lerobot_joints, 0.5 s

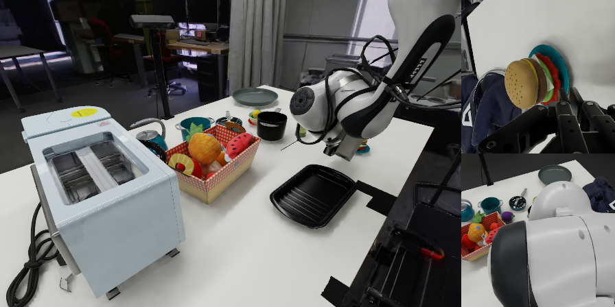R joints -25 28 5 -128 -81 125 59, 436 -329 43, -17 -77 -61, 12 60 -79, 9. Camera 246 444 444, 58 -62 -53, -73 -68 0
{"j1.pos": -24.9, "j2.pos": 27.8, "j3.pos": 5.0, "j4.pos": -127.6, "j5.pos": -80.7, "j6.pos": 125.3, "j7.pos": 58.9, "grip.pos": 11}

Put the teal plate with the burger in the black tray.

{"j1.pos": -26.2, "j2.pos": 29.8, "j3.pos": 4.0, "j4.pos": -126.3, "j5.pos": -82.1, "j6.pos": 128.0, "j7.pos": 59.3, "grip.pos": 11}
